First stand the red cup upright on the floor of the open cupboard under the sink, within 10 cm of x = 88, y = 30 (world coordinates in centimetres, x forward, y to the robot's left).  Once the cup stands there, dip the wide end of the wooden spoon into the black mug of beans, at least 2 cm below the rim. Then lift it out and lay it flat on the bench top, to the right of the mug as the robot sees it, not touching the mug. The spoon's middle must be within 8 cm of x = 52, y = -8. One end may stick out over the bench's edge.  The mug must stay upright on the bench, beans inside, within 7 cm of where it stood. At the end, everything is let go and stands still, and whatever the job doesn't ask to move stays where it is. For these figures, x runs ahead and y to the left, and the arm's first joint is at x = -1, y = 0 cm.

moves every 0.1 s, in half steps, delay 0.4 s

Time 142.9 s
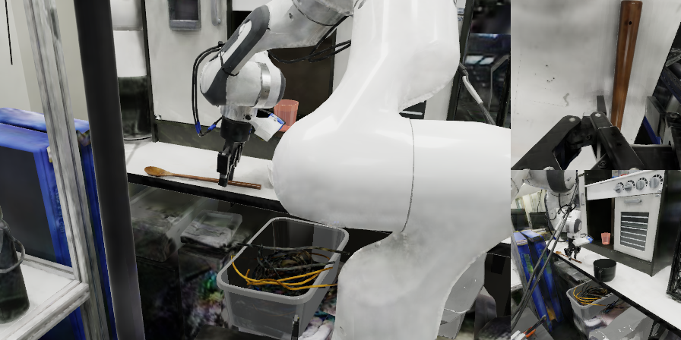C521 R480609517481598502471497404043e535490420

R499504506
hold
hold
hold
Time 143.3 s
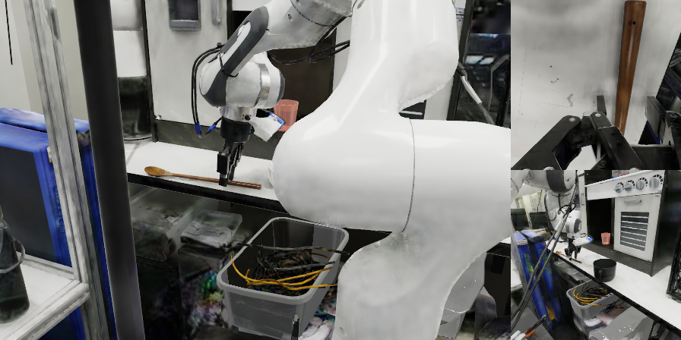C521 R480609518483598504469499405043e534490420

hold
hold
R500498498500500500460
R500498498500500500460
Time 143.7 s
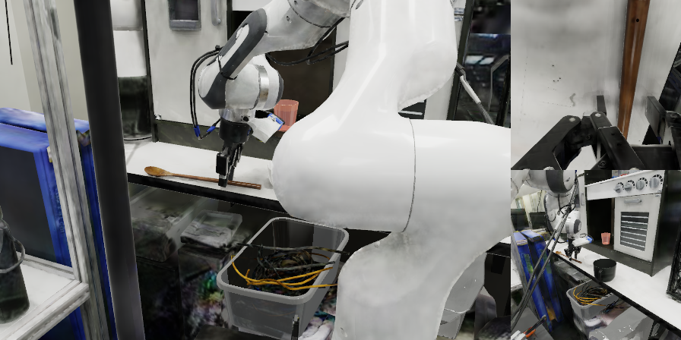C521 R480610519483598505469499405043e534490420

R500498498500500500461
R500498498500500500471
R500498498500500500481
R500498498500500500488
R500498498500500500488
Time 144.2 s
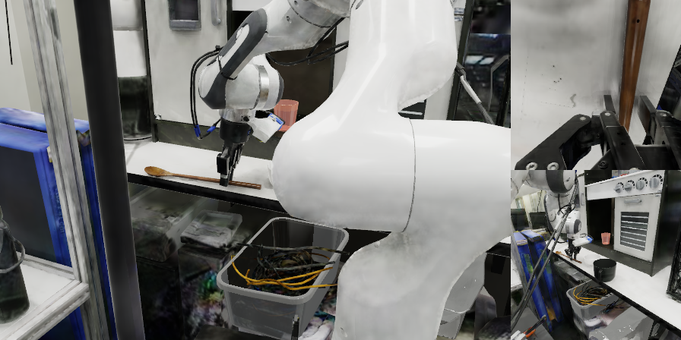C521 R480610519483598505469500405019e534490420

R500498498500500500488
R505474497
R509450494
R523408488500502498490
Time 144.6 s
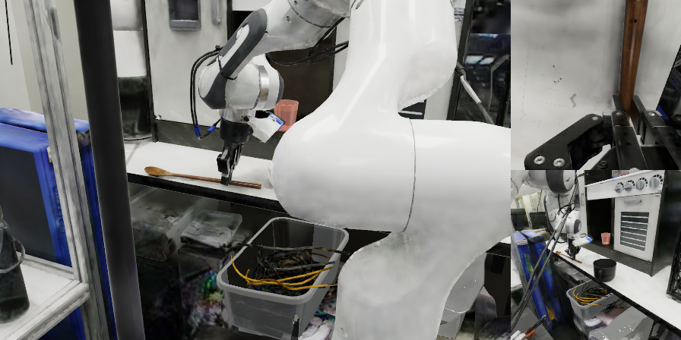C521 R480610519483598505469500405012e534490420

R535374477496502497490
R566364454491508492490
R589368434488510489490
R597398424486512487490
R594424419486512487490
R585444421486514489490
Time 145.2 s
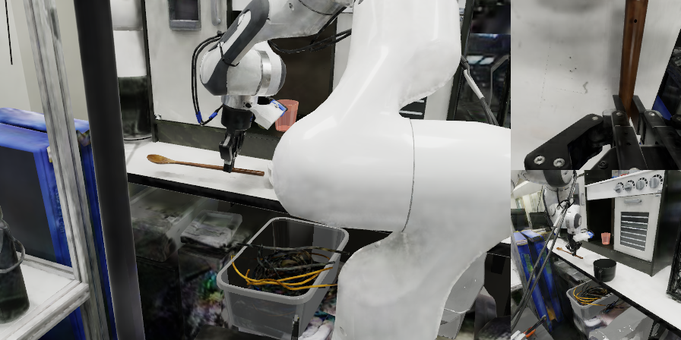C521 R484596521485599507467502406012e535484415

R559466432487510493490
R558466436487510491490
R564464437487512491490
R572456435488514489490
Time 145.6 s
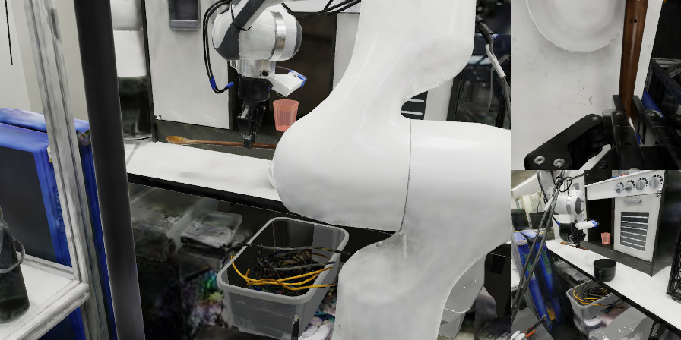C521 R498582515493600504462501408012e537475406

R560462445489510492490
R562458443489510492490
R563458439489512492490
R572454437487514491490
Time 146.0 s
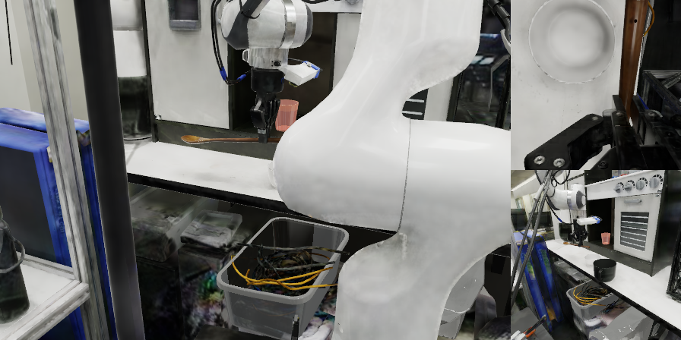C521 R507577509498600500457500410012e537471401

R556462444489510494490
R558460444489510492490
R561460441489510492490
R570456439488512489490
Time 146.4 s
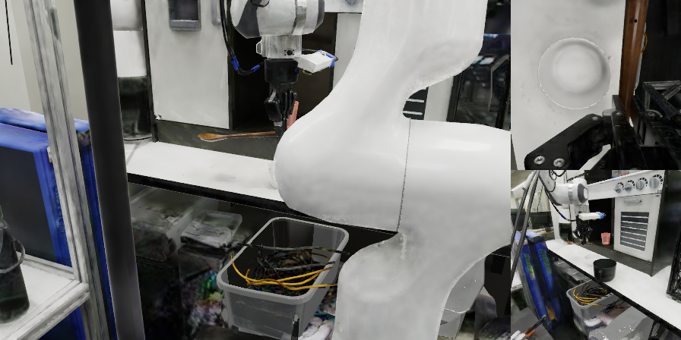C521 R516572505503600498453499412012e537468396

R558464446491510492490
R560462447491510492490
R564462444490510490490
R573456439488512487490
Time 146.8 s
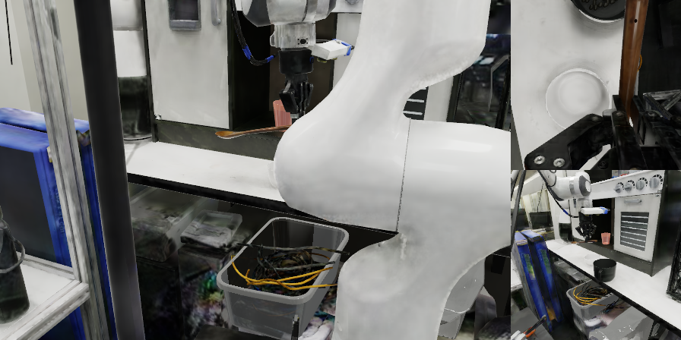C521 R526566500508599493448499415012e537465391

R559464449490510490490
R561462449490510490490
R564460448490510490490
R573456443488512487490
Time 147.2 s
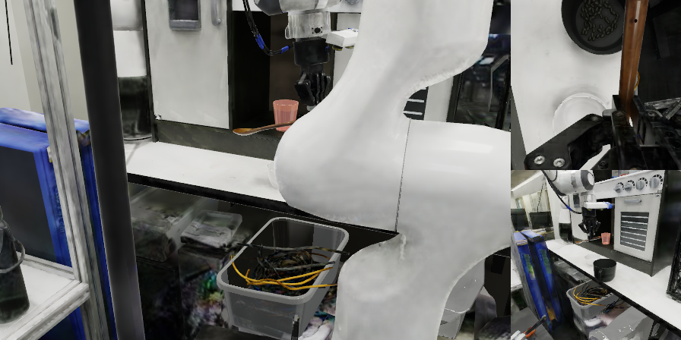C521 R536560495513599490443499418012e537463387

R557464452492510490490
R554464456492510490490
R550466457491508492490
R547468459491508492490
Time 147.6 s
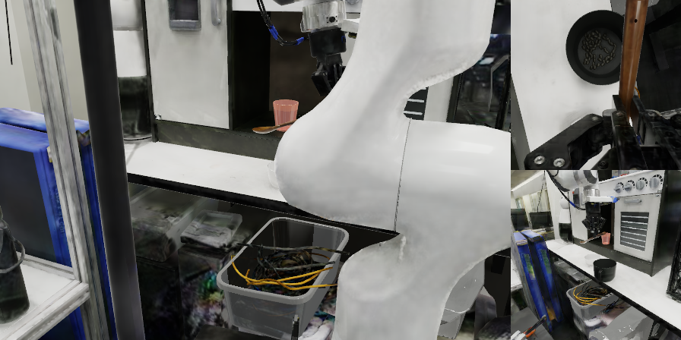C521 R544555491517598486439499421012e537462384

R542470462491508494490
R535474466493506494490
R524480474493504496490
R519482477495504497490
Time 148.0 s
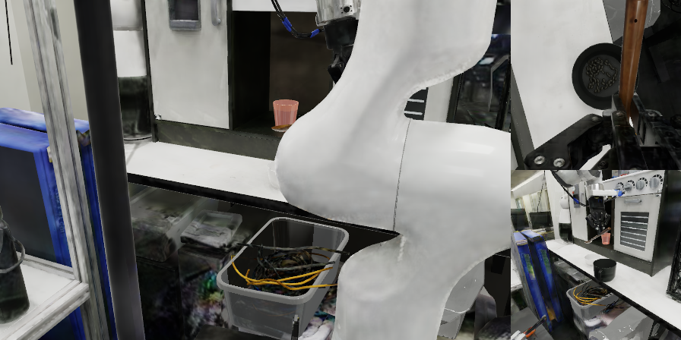C521 R554550486522596482435501424012e537461381

R515484478494502499490
R516484481494502499490
R517484479494502499490
R516482481494504499490
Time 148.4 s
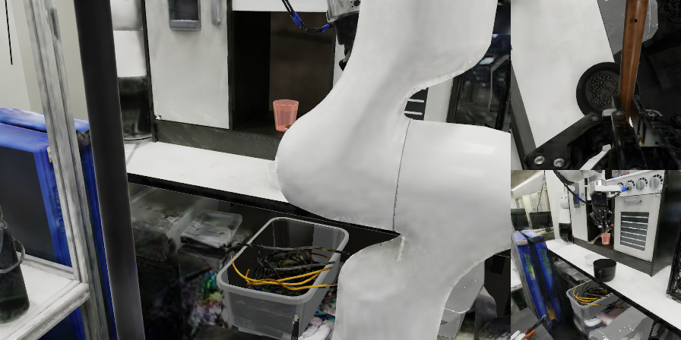C521 R558547483524595480433501426012e537460379

R516482481494504499490
R514484482494502499490
R509488486
R503490486
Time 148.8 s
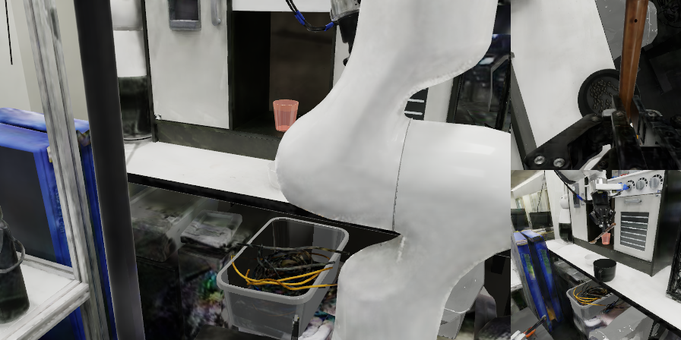C521 R561546482525595479432502426012e537460379

R500492488
R500492488
R500492492
R499496496
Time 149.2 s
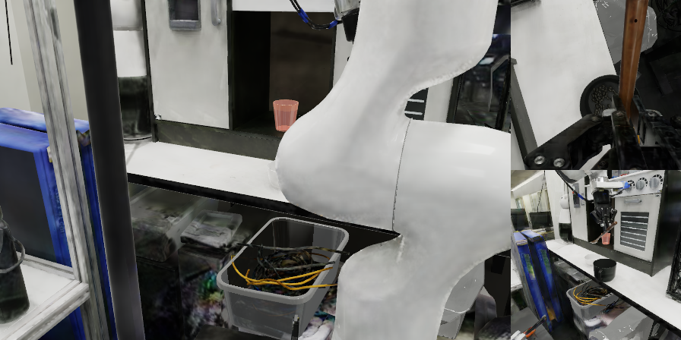C521 R562545481526594479432502427012e537460379

hold
hold
hold
hold
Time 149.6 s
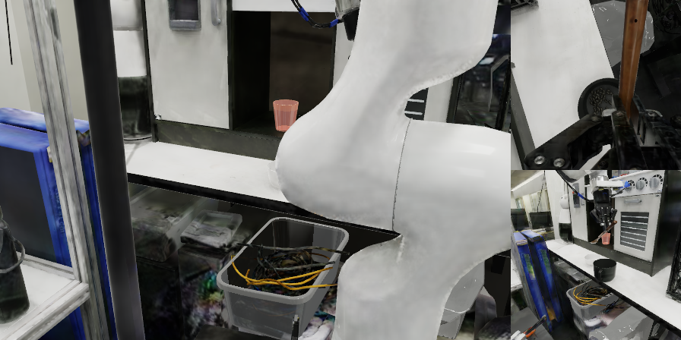C521 R563544480526594477431501428012e537460378

hold
hold
hold
R515496485495502497490
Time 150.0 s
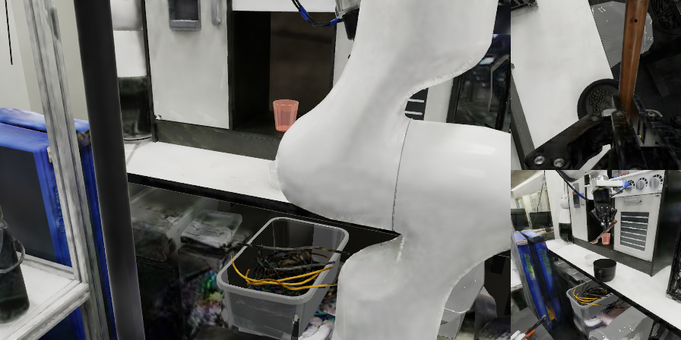C521 R562544480526594477431501427012e537460378

R531492468488504489490
R551488449481506482490
R565482440478506475490
R562482445480508476490
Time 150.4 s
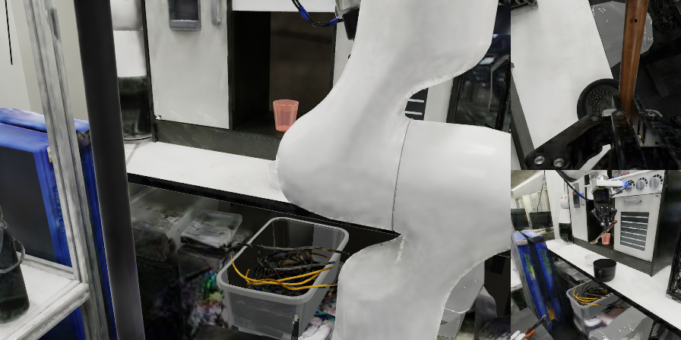C521 R563544479526594476431500427012e537460378

R564488444481508474490
R568496438479510471490
R560502445483510474490
R543538460488510479490
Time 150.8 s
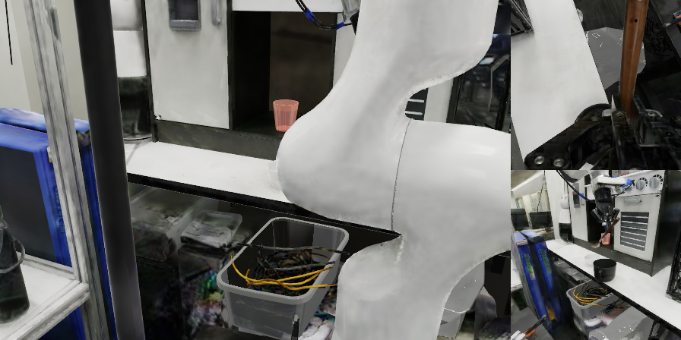C521 R570542471533588465430498429012e537460378

R528564475493508484490
R517564485496506489490
R511568494500504490490
R510562502504502493490
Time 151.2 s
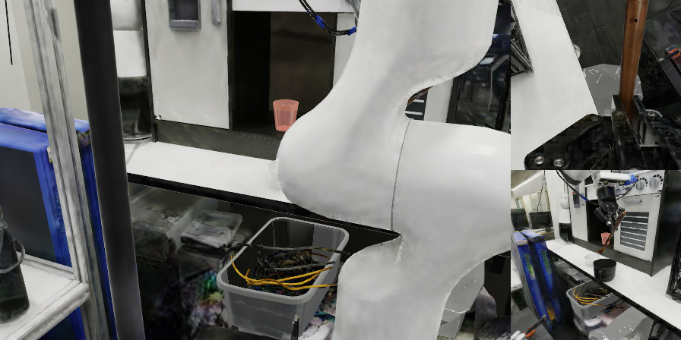C521 R578541463540580456428498431012e538460379

R509558504506502493490
R507552504506502493490
R509542504507502493490
R507538506507502493490
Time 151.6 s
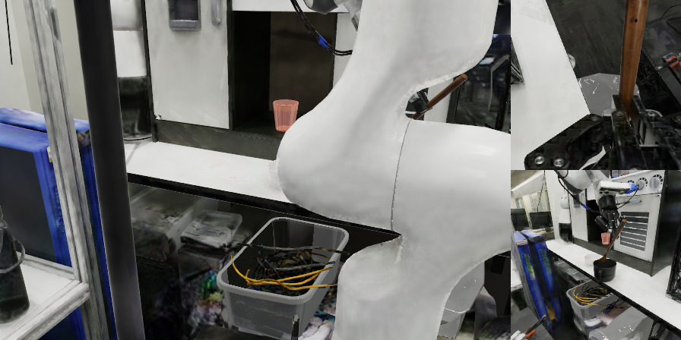C521 R579549461541578452427496432012e539461381

R507534506508500491490
R507532504506500491490
R507534504506500493490
R507534506506502493490
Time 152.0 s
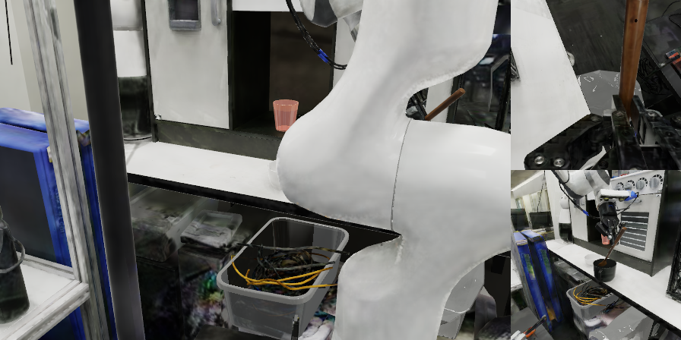C521 R579554461540578452427496432012e540461382

R507532506506502493490
R507526506506502493490
R507520506506502493490
R507516506507502493490
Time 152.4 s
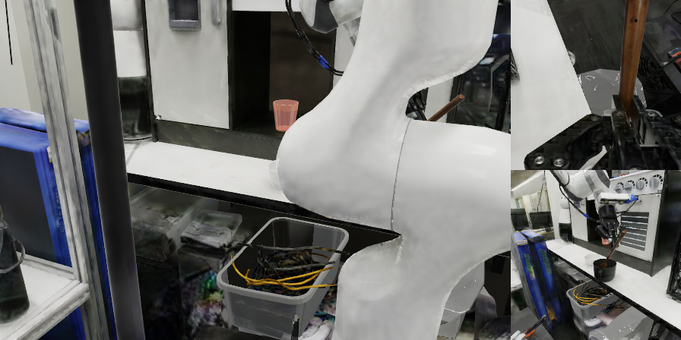C521 R580557460541578452427496432012e540461383

R507514506507502493490
R505512503505500495490
R502508500
hold
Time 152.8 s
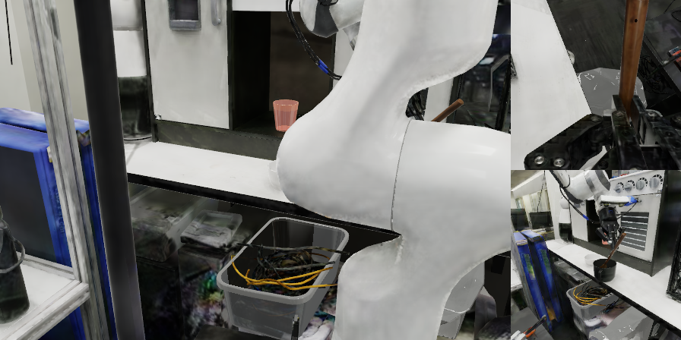C521 R580559461541578452426497432012e540462384

hold
R498496500
R498496498
R500496498
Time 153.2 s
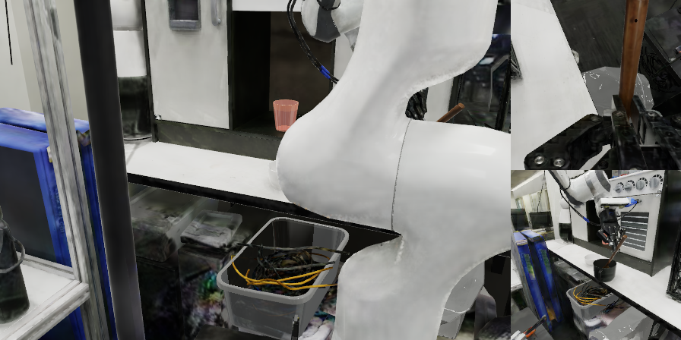C521 R581561461542578454426500433012e540462384

R500496498
R500496498
hold
hold
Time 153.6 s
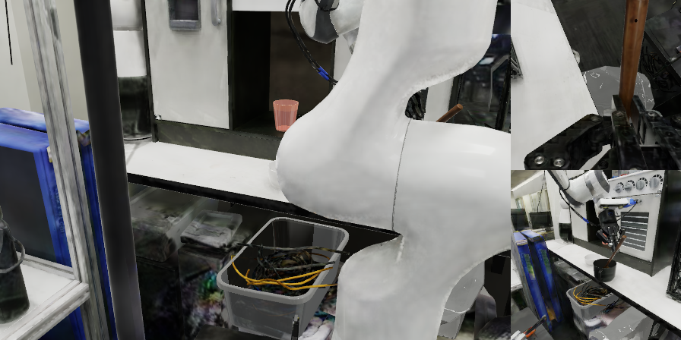C521 R580560461543578454426500432012e540462384

hold
hold
hold
hold
hold
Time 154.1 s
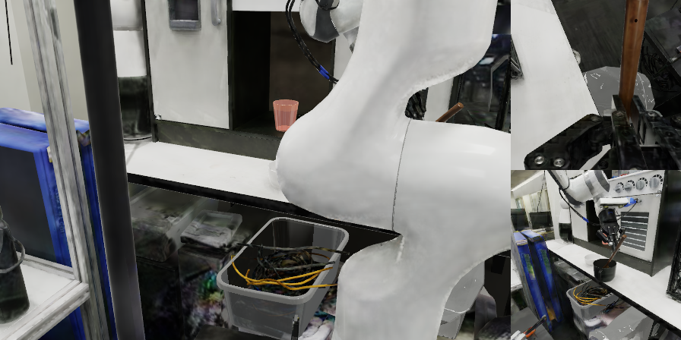C521 R581560461543578454426501433012e540461382

R503478496504502503490
R506456493505502503490
R511420486513506509490
R514392480516508513490
R525410478524510521490
R533436478529514526490
R539498488533514529490
R544550495533514529490
R533566497526510524490
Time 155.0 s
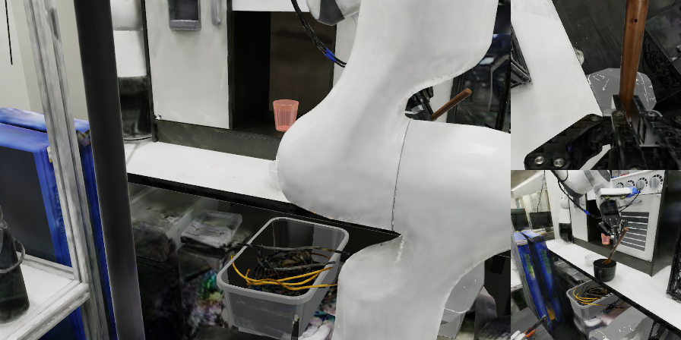C521 R583548460539582459424504435012e538459376

R529580500524510521490
R528582504528510522490
R524570505525508519490
R528572502526510522490
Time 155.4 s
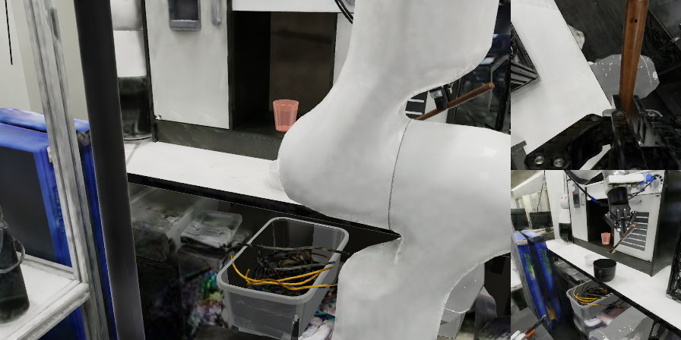C521 R590549459526592472419505442012e537457368

R532574502528510522490
R528566504526508522490
R532572502526510522490
R535580507528510522490
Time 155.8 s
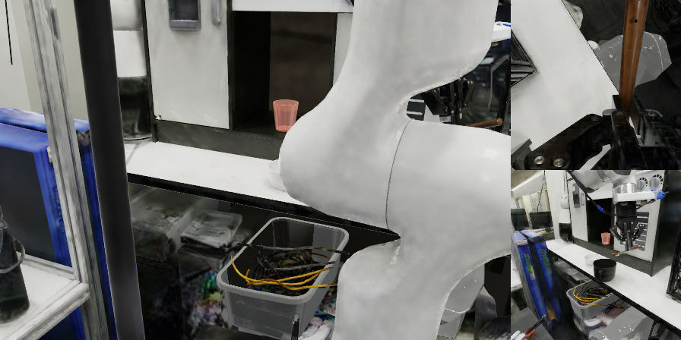C521 R595560459517597483415505447012e539457367

R533574511525508519490
R531584510523508517490
R528590512521508517490
R526596511521506517490
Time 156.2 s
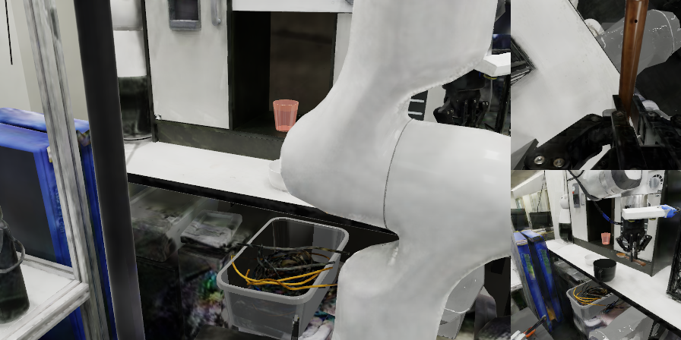C521 R599569459508600494412504452012e541457367

R525602509516504513490
R521606508512504511490
R516602509510502510490
R512578511507502507490
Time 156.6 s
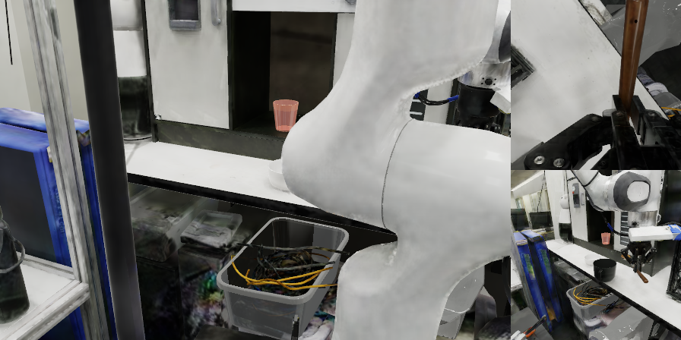C521 R603582459499600508409502458012e545458370

R510568510505500505490
R508556512
R506552511
R504548511
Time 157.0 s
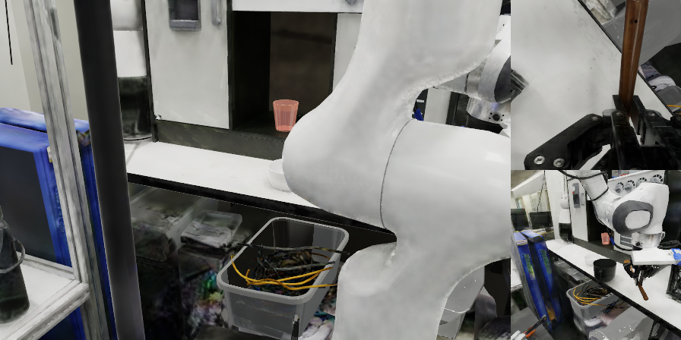C521 R606595459495599514408501460012e550461376

R502542511
R502536511
R502532511
R502530511
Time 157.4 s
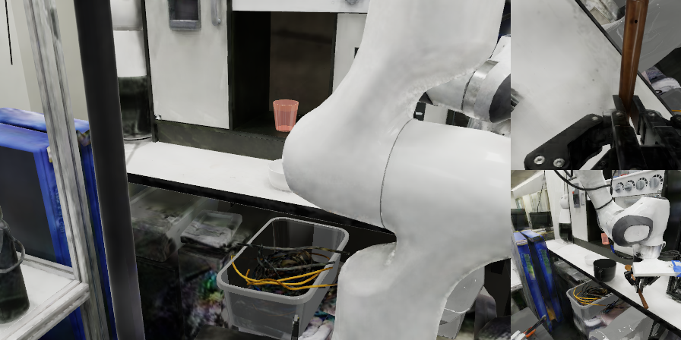C521 R607602459495599514408501461012e553463380

R502532511503500505490
R502532513503500505490
R502528511
R502522511
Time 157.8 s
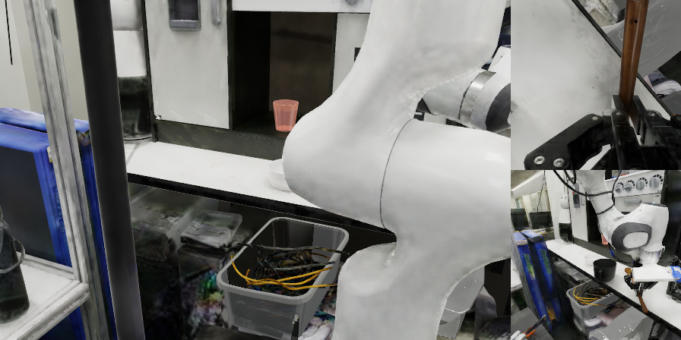C521 R607605459495599514408501461012e555464383

R502516513
R502512513
R502512513
R502510511
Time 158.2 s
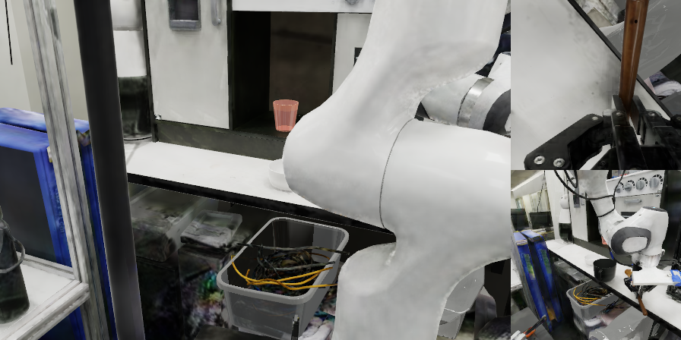C521 R607608459495599515408501461012e556465384

R504508511
R502506509
R501504506
hold
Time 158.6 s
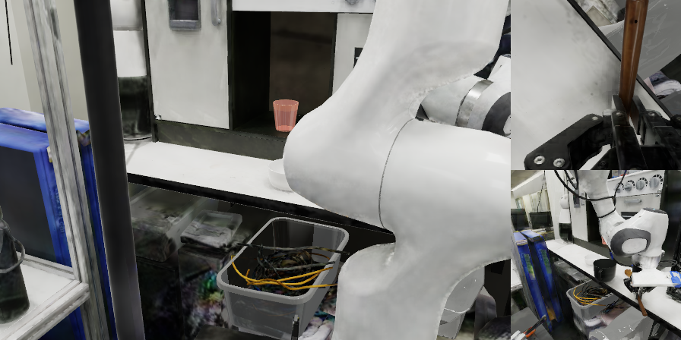C521 R606609459494599516408500461012e557466385

hold
hold
hold
hold
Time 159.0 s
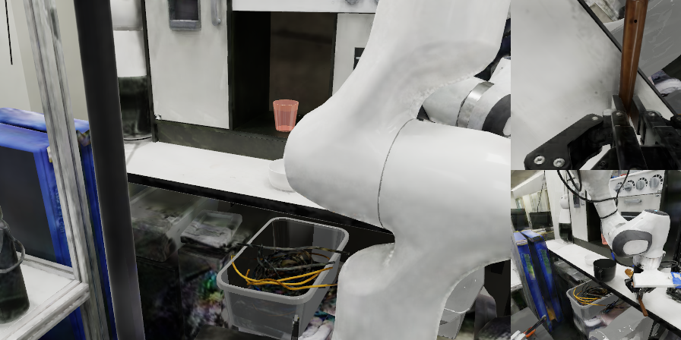C521 R607610461493598516408500461012e558466385

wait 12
R498500498500500500516
R498500498500500500516
R498500498500500500516
R500500500500500500506
R500500500
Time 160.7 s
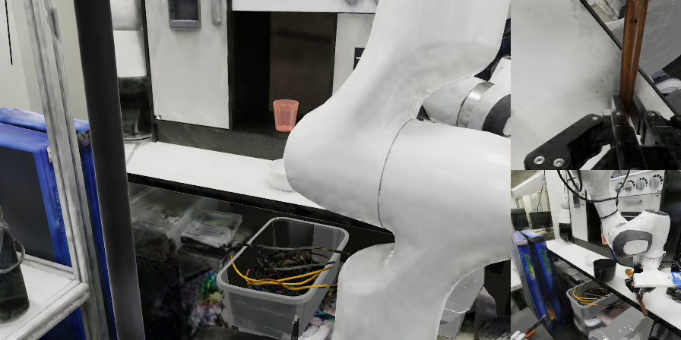C521 R607610461493598516408500461013e558466386

hold
hold
R500482498
R503464496
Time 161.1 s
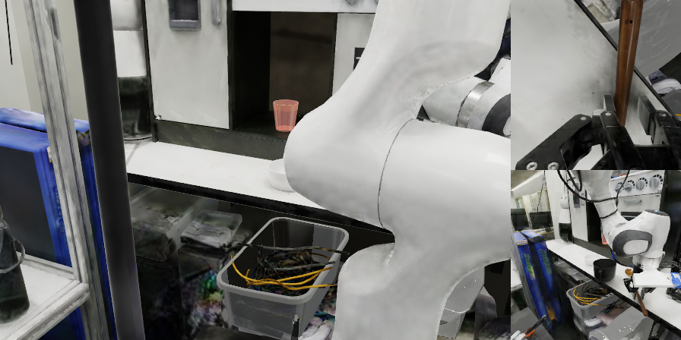C521 R606610460492599515408499460028e558466385

R509432484
R520402473
R528378465500500498539
R529368459501500496539
R524386462501500496540
R519408467501502494540
R513442476501502494536
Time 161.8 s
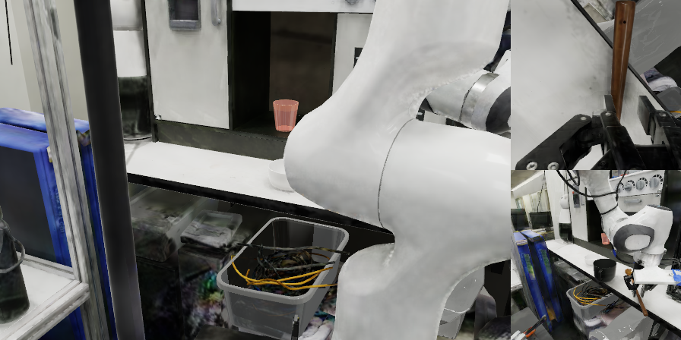C521 R607603459490598515408497460032e555464381

R508466481499502496527
R506482483499502496517
R507488485499502496507
R509488486
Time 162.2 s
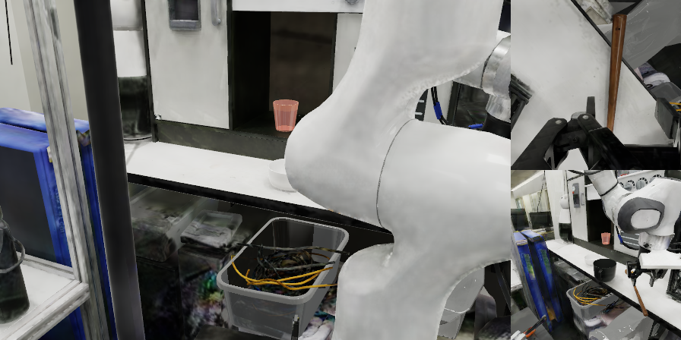C521 R609590456490598516409497460066e550460374

R511486488
R508486489
R506486493
R501492496
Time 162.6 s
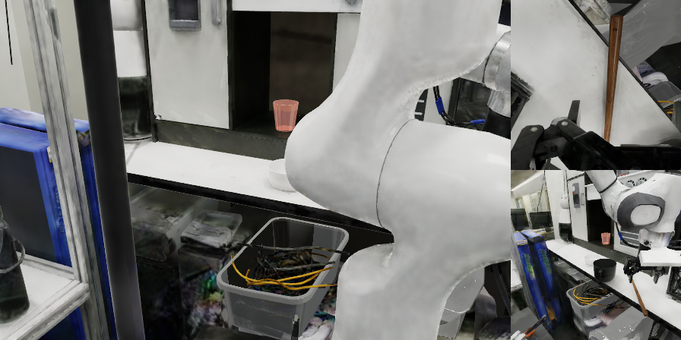C521 R609589455490598515409497459088e549459372

R500496498
hold
hold
R502504502
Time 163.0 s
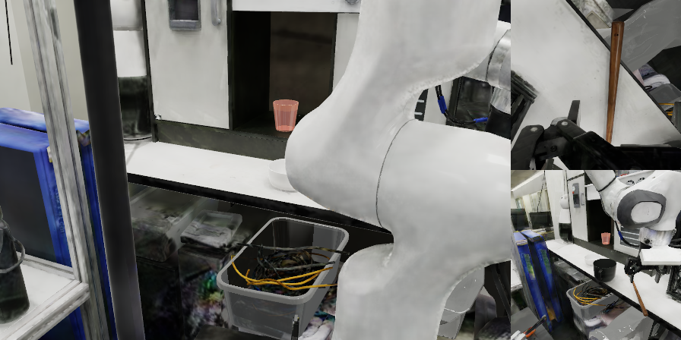C521 R610587453492598515408499460088e548459371

R502504502
R501502504
R503502505
R503502505
R503502505
R503502505
R503502505
R501502504
R502504502
R502504502
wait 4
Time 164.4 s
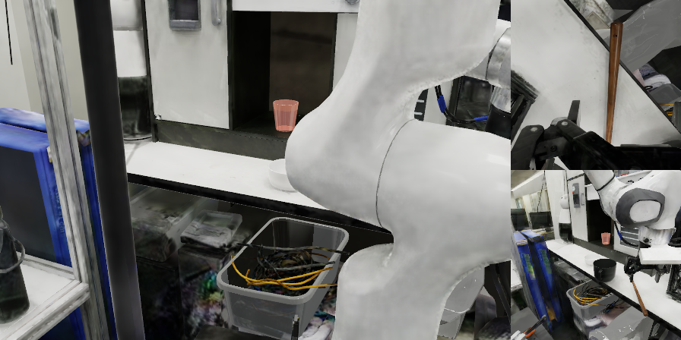C521 R610587453492598516408499461088e548459370

R499498504
R499498504
hold
hold
